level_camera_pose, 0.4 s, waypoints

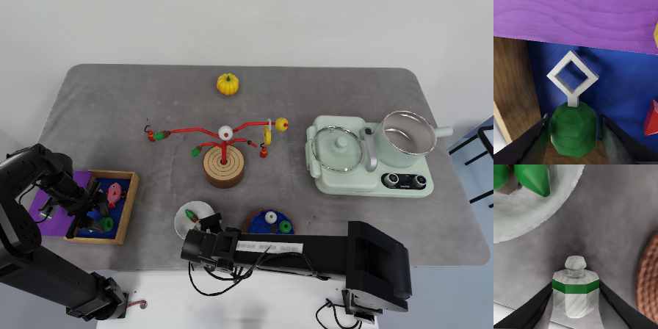R -28 745 123, -6 98 20, 93 -2 37, 34. L -364 737 195, 29 92 -27, 3 27 96, 36. Camera 770, 4 89 46, 100 -4 0
R493686281494598520593498537034 L409684299529592473503527596036

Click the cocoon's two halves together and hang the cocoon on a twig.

R498673278474595515594522526000 L426665299533594508513487598001
